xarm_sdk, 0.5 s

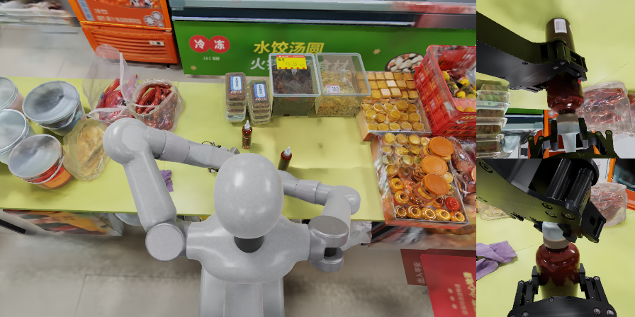R 444 161 111, 46 89 -9, 89 -46 0, 49. L 444 164 184, 60 30 -74, -44 90 0, 27. Camera -186 31 1258, 48 1 -88, 3 -100 1
right.set_servo_cartesian([444.1, 161.5, 111.3, -179.7, -84.9, 62.4])
right.set_gripper_position(592)
left.set_servo_cartesian([444.0, 164.3, 183.6, -180.0, 41.9, -153.7])
left.set_gripper_position(322)

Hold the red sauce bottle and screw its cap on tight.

right.set_servo_cartesian([444.2, 161.5, 111.3, -179.4, -84.8, 62.2])
right.set_gripper_position(393)
left.set_servo_cartesian([444.1, 164.0, 178.3, -179.9, 41.9, -153.6])
left.set_gripper_position(111)
